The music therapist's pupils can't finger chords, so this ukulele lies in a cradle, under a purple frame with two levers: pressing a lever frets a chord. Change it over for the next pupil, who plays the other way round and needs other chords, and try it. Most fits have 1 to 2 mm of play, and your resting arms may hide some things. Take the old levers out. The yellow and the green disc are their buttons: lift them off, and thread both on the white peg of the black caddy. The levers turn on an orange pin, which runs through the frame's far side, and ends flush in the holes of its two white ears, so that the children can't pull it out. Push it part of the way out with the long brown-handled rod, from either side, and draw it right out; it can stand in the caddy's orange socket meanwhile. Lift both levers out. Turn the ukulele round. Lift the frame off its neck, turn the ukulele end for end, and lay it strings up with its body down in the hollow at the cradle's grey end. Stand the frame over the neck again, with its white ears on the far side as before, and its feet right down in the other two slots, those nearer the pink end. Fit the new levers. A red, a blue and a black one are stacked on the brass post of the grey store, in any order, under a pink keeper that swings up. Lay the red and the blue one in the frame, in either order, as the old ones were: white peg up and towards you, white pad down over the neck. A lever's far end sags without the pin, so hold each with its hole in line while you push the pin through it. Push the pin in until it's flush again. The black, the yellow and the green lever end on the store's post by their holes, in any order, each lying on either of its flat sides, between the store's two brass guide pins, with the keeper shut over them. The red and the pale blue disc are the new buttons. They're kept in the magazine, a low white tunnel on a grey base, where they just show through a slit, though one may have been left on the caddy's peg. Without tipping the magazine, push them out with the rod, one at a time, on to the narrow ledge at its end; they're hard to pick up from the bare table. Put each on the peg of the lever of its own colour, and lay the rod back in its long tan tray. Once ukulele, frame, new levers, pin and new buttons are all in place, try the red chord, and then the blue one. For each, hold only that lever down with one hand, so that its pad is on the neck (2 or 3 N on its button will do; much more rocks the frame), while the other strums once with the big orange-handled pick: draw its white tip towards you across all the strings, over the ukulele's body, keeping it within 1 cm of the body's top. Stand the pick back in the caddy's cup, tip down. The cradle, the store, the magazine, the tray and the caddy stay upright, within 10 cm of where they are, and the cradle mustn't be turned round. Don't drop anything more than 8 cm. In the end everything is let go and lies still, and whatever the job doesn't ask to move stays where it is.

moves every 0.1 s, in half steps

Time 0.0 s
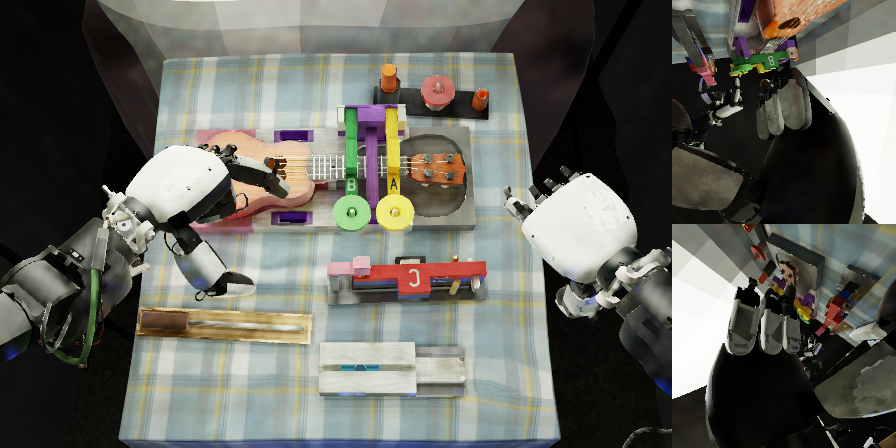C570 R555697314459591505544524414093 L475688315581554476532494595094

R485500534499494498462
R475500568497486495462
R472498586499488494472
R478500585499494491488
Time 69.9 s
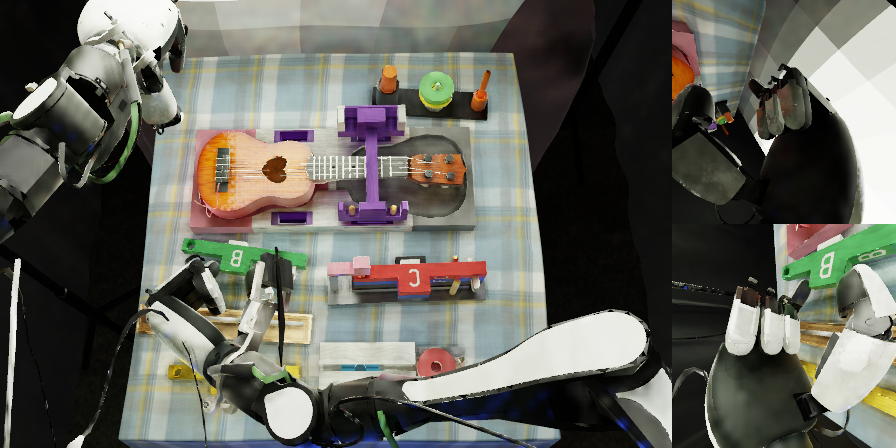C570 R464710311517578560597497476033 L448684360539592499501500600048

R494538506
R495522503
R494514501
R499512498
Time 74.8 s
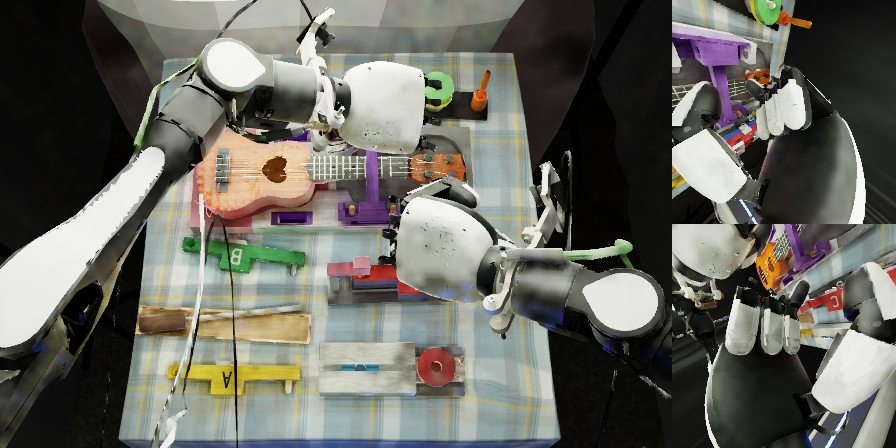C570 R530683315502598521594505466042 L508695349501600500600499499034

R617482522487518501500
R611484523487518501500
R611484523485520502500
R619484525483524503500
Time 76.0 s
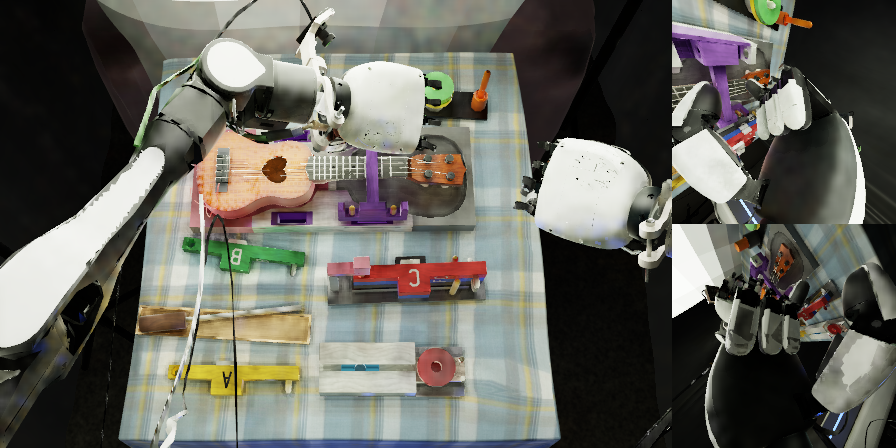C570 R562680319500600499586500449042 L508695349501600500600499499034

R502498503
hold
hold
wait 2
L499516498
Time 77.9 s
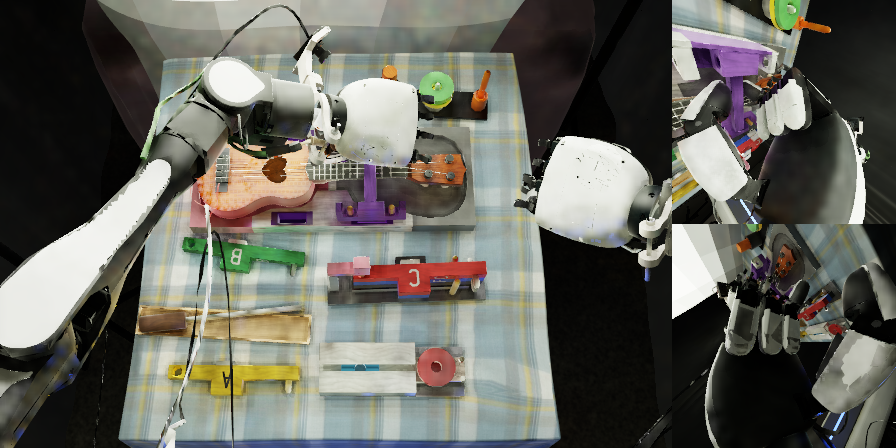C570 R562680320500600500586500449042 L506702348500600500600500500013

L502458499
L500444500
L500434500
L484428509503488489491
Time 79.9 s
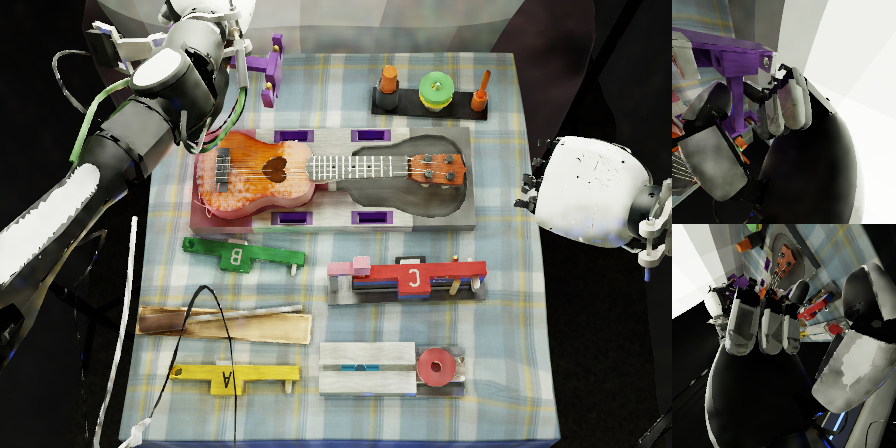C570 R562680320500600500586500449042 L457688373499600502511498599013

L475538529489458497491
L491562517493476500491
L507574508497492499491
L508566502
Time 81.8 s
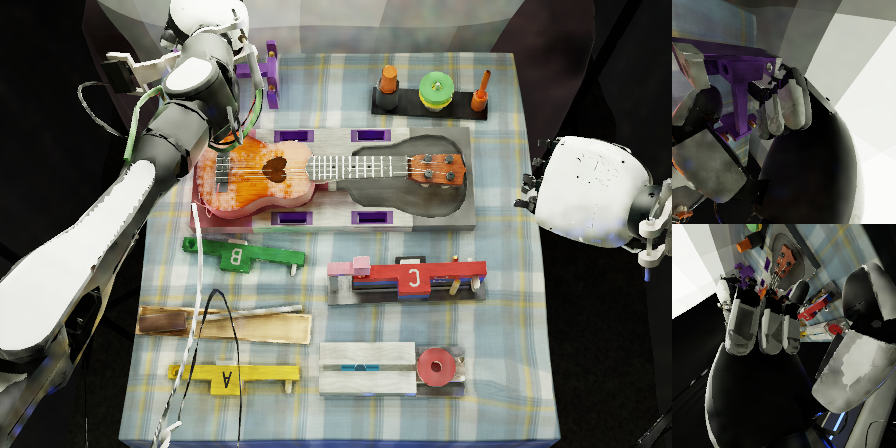C570 R562680320500600500586500449042 L454705376500600498496502600032

L505484501502500499507
L503460501500500500506
L502436503500500500505
L513438483502500496516
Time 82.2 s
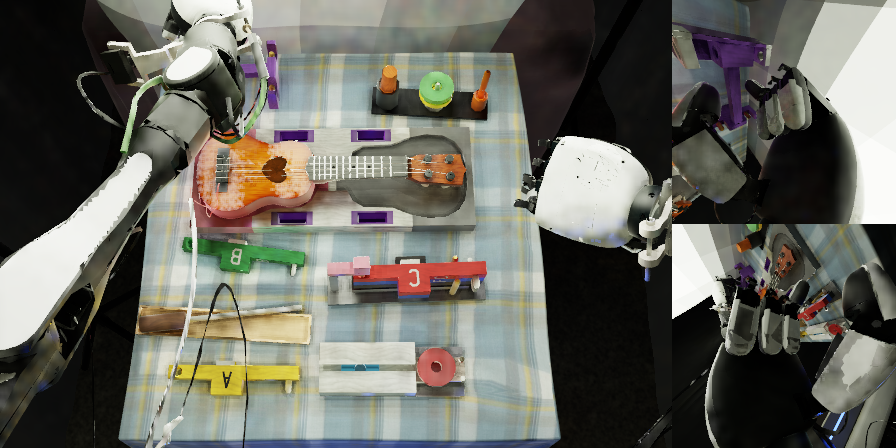C570 R562680320500600500586500449042 L456698376500600498497502600036

L522456459502500496516
L542480422502504499540
L556494398500506500537
L564498384499508503538
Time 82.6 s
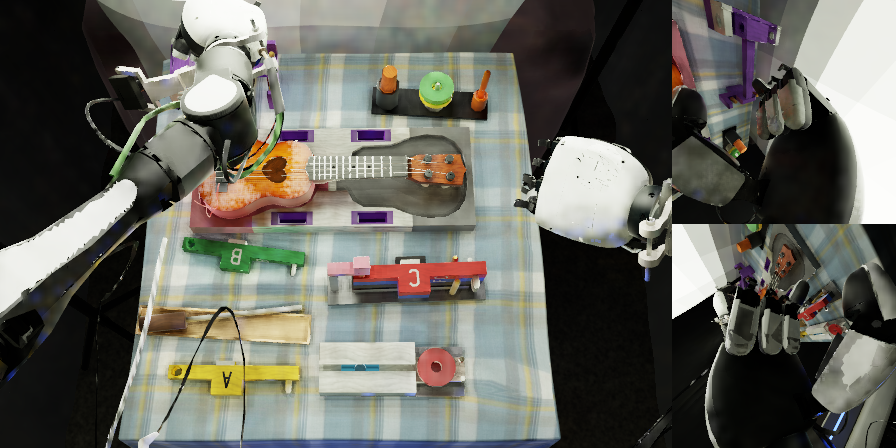C570 R562680320500600500586500449042 L462693365501600501496499600062

L566500380498508501527
L558506397500506500518
L549512413500506500512
L522530450499504503508
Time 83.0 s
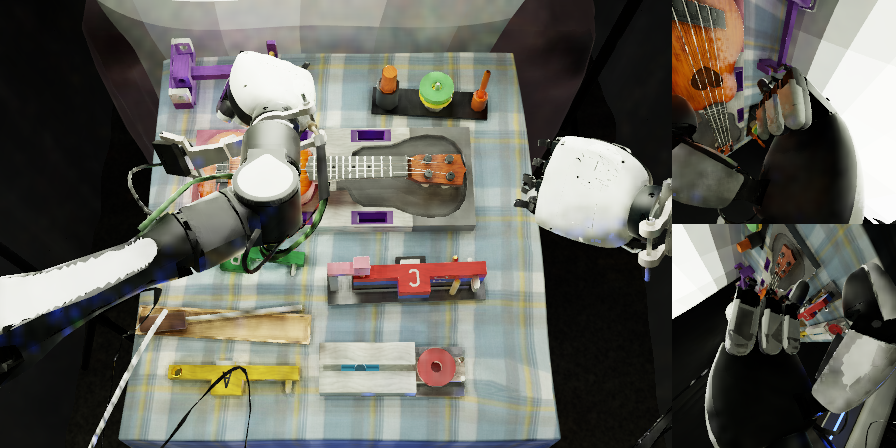C570 R562680320500600500586500449042 L476695345502600502501498600083

L504544479498502504506
L497534495498500504505
L497516499498500501505
L500502500500500500505
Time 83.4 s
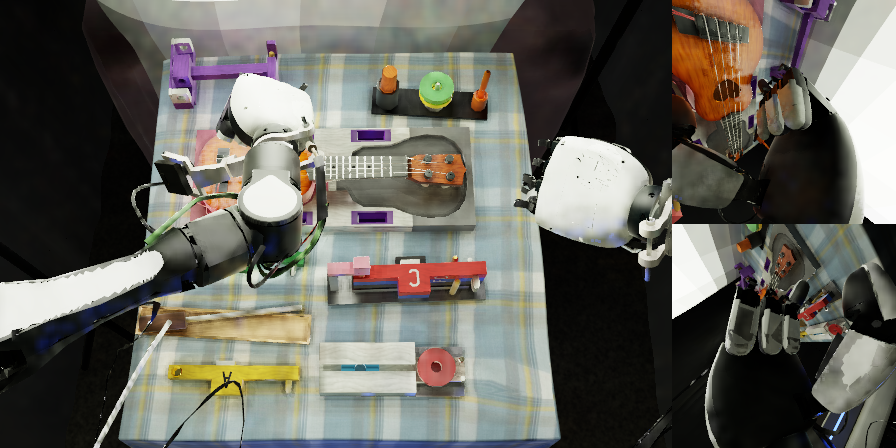C570 R562680320500600500586500449042 L474701343500600500500500600084

hold
hold
hold
L503512501
L504528500
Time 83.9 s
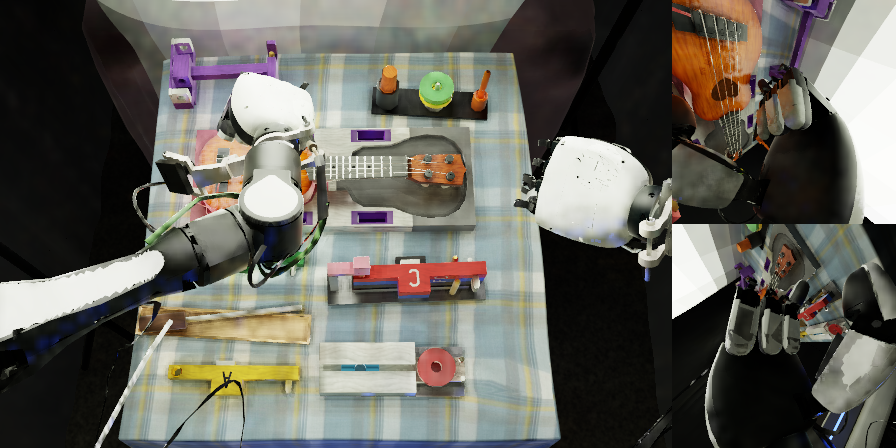C570 R562680320500600500586500449042 L475701344501600502500498600085

L504534500
L501538495
L501526497
L500514500
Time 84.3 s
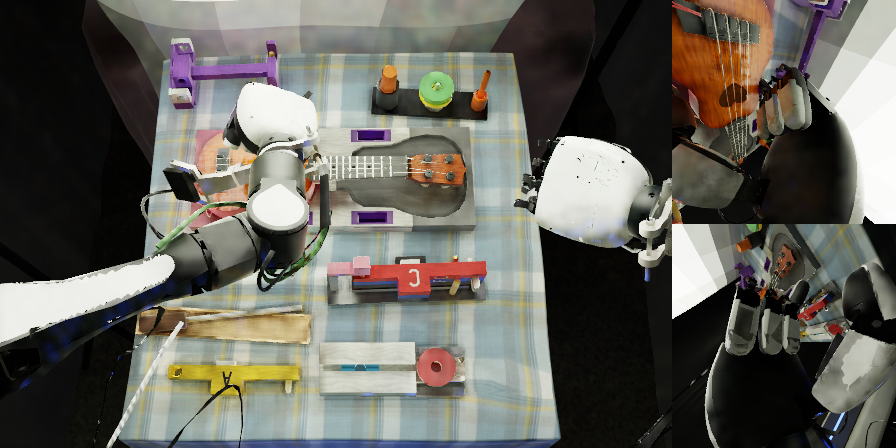C570 R562680320500600500586500449042 L475706343501600501500499600085

L500506500501502502460
L500502500501500502460
L499502498498500501460
L500502500498500501460
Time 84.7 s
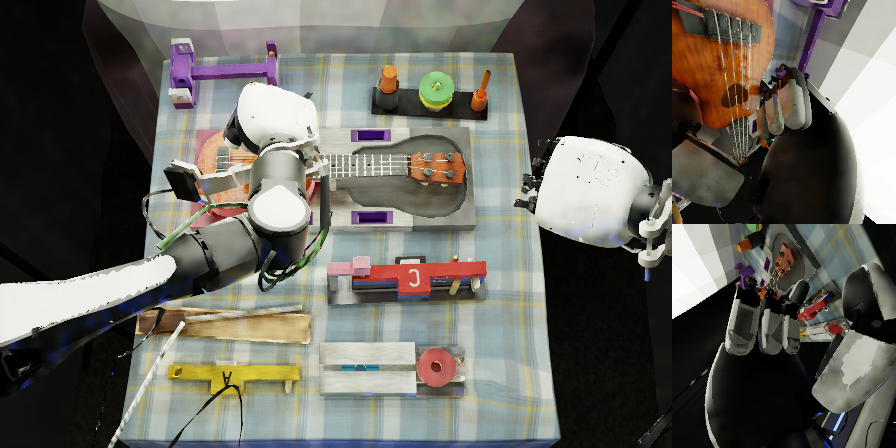C570 R562680320500600500586500449042 L475706344501600502500498600073

L502502499500500500460
L500502500500500500460
hold
L499480498
L500456500
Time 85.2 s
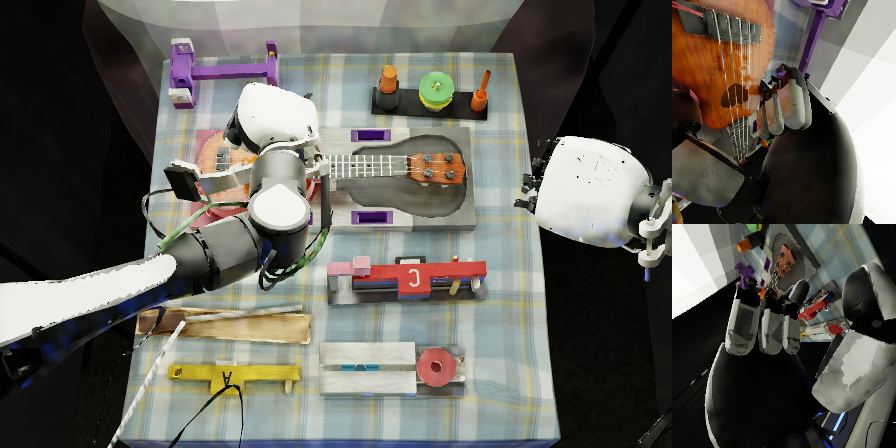C570 R562680320500600500586500449042 L475706343500600500501500600073

L501440502
L500430504
L498450508
L495472507
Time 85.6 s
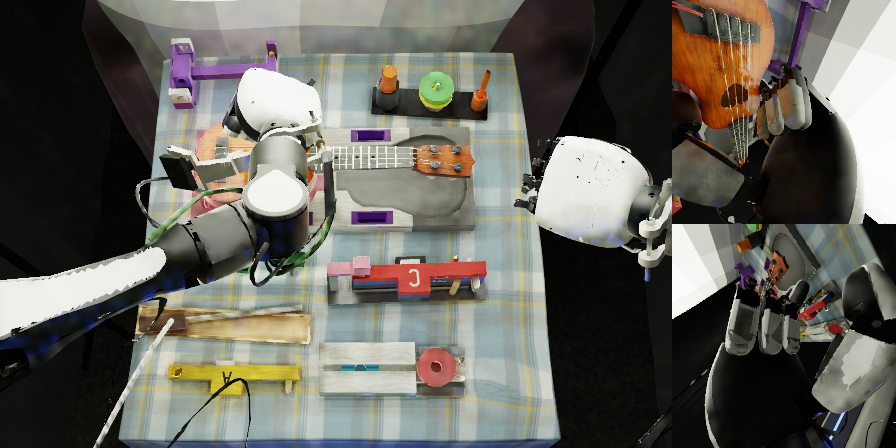C570 R562680320500600500586500449042 L476698342500600499501501600073

L496490505
L495492503
L496492505
L496492505
L498492504
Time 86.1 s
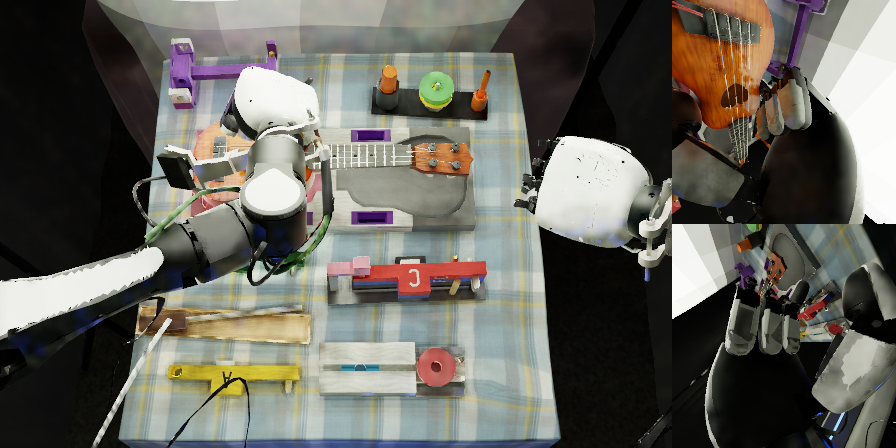C570 R562680320500600500586500449042 L476697343500600499501500600073

L499494503
hold
hold
hold
L500460500
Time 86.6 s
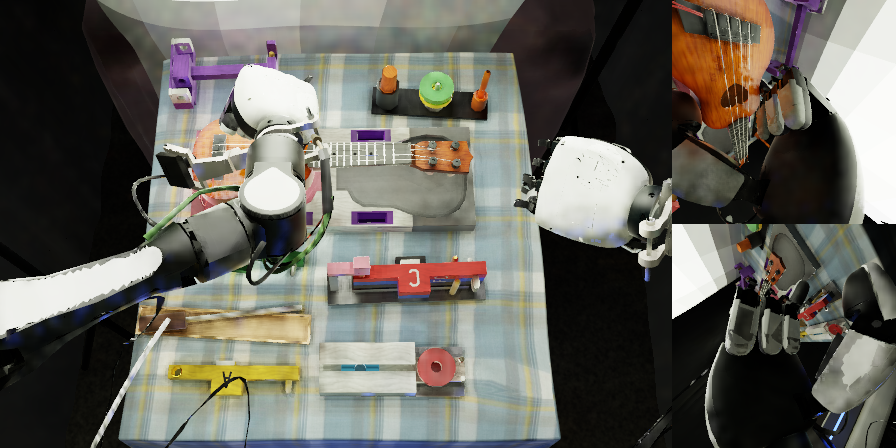C570 R562680320500600500586500449042 L475696343500600499501501600073

L500418500
L506422503510526494490
L511452503517552490490
L507488491515570494490
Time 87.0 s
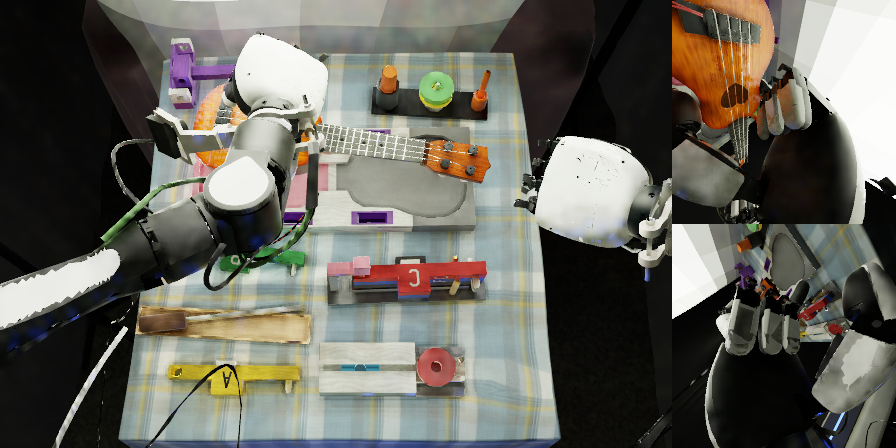C570 R562680320500600500586500449042 L479683344504600508525491597073

L499506487513572499490
L496508489510572501490
L496510489505572501490
L499504494500564496490
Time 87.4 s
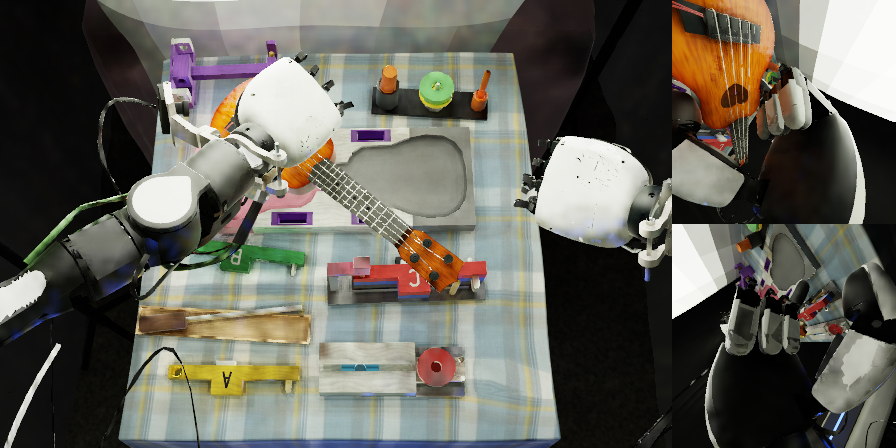C570 R562680320500600500586500449042 L482684341509599511569485571073

L495506496493554492490
L496506500496556498490
L499504503501564506490
L508504498502570511490
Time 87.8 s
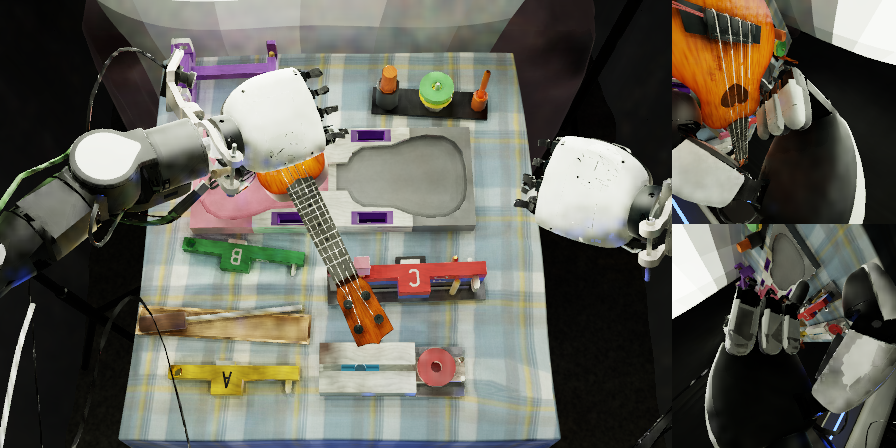C570 R562680320500600500586500449042 L481685340510599507592488537073

L518502499500574512490
L526500496493570511490
L527498498491562512490
L524530502493540509490
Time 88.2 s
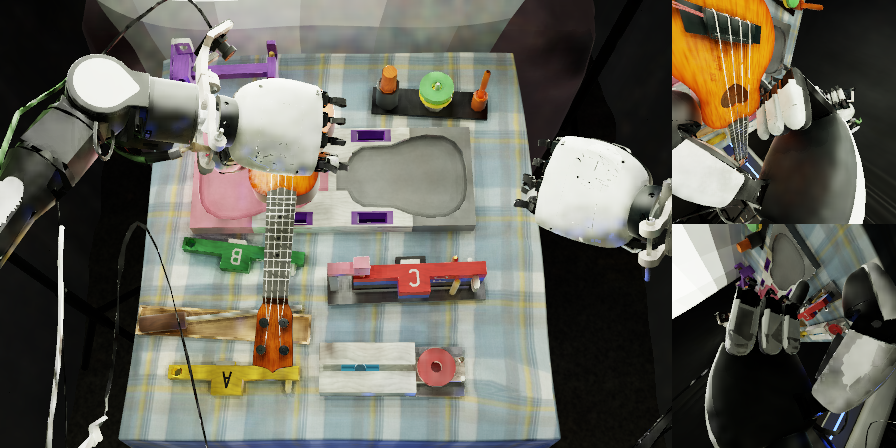C570 R562680320500600500586500449042 L483686339502600501600498494073

L524562502495524503490
L517586497494510501490
L508596493494504501490
L506576494
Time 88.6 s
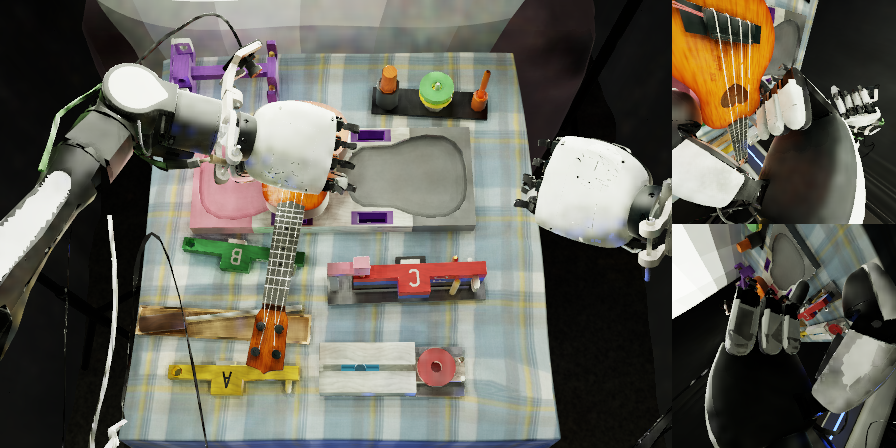C570 R562680320500600500586500449043 L485700340501600500599499486073

L503558494
L507532496
L504520495
L502510496
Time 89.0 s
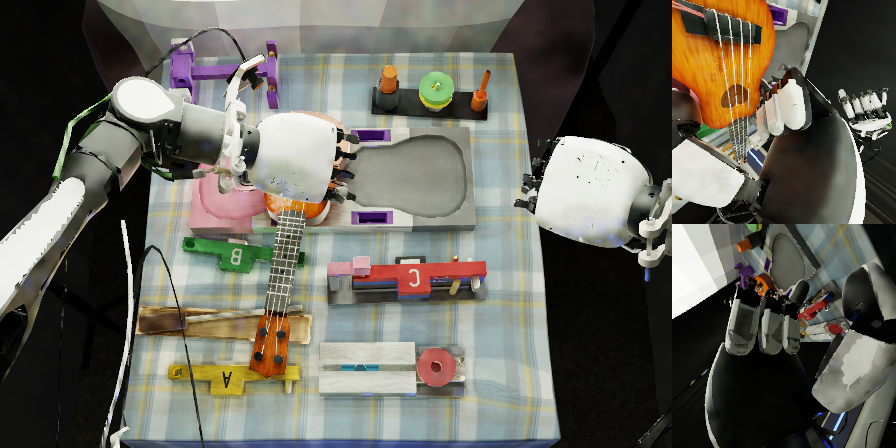C570 R562680320500600500586500449043 L485705340501600500599499486073

L505506497
L505504497
L505504497
L505504497
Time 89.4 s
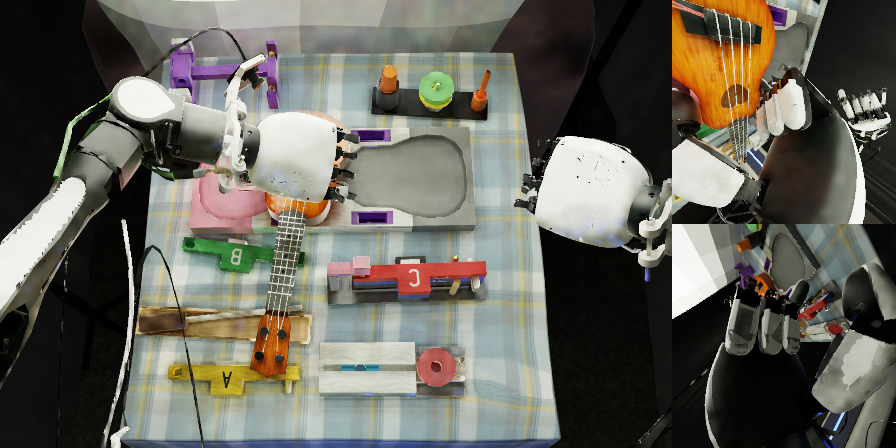C570 R562680320500600500586500449043 L485705340502600500599498486073

L505502497
L502504496
L502504496
L502502496
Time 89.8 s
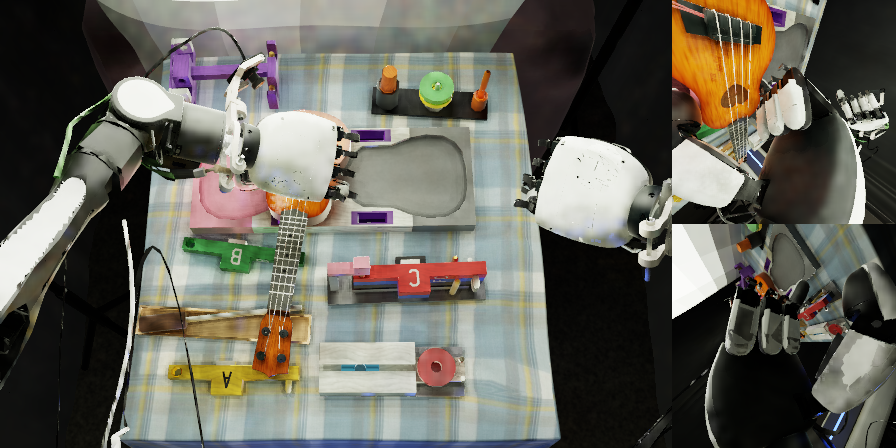C570 R562680320500600500586500449043 L485705340502600500599498487073

L502502496
hold
hold
L500502500501500502521
L500500500501500502521
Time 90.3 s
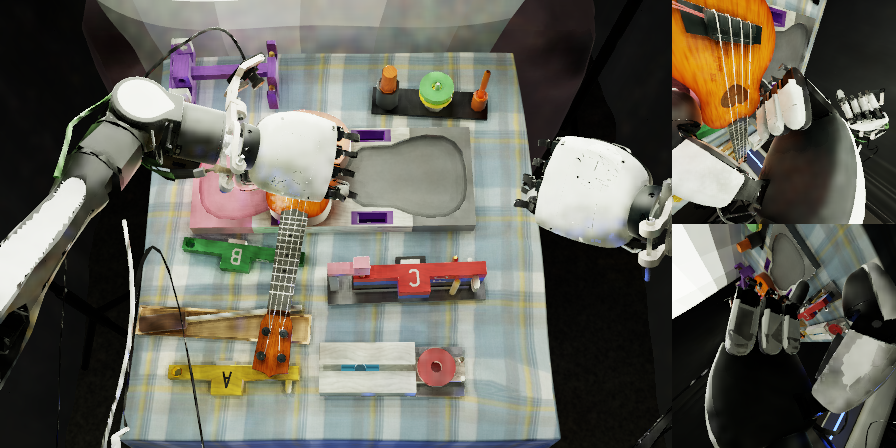C570 R562680320500600500586500449043 L485705340502600500599498487075

L500500500500500500518
L500496500500500500511
R472504507496496500511 L497490502500498500508
R446510515494492501511 L498484504500498500506
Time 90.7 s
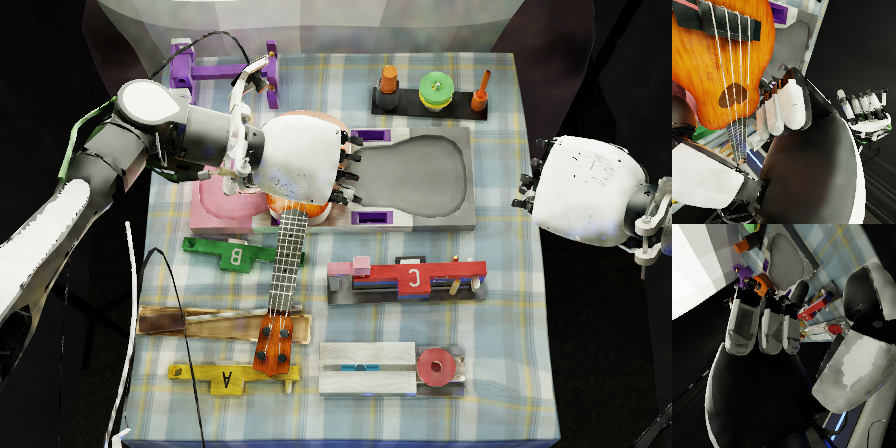C570 R560680320500600498586499449045 L486706339501600498599498486083

R407516527493484504519 L489460504501492495505
R384522531490482506517 L477438509505482488505
R371524534489480504524 L448440519509460481505
R368524536490478503519 L420460526513444479500
